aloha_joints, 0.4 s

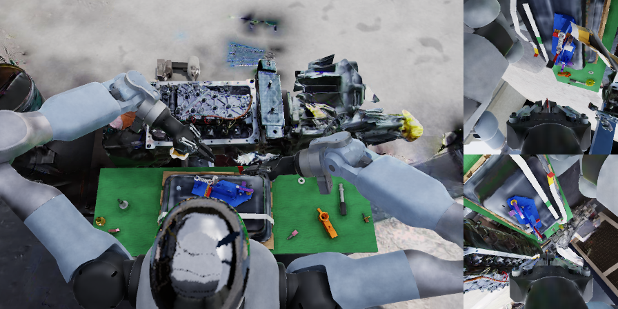R joints -86 -26 44 126 -73 23 33, 318 -65 766, 3 81 -58, -78 39 50, 2. L joints 122 46 -72 -94 87 -4 -73, 347 29 784, -45 -80 -40, 86 -27 -44, 14. Camera -28 -38 1726, 38 1 -92, 6 -100 1
[2.125, 0.806, -1.261, -1.632, 1.525, -0.077, -1.275, 0.14, -1.508, -0.456, 0.765, 2.192, -1.268, 0.400, 0.579, 0.02]

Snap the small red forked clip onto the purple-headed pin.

[2.126, 0.808, -1.262, -1.638, 1.522, -0.077, -1.269, 0.14, -1.638, -0.494, 0.864, 2.188, -1.322, 0.236, 0.602, 0.00]
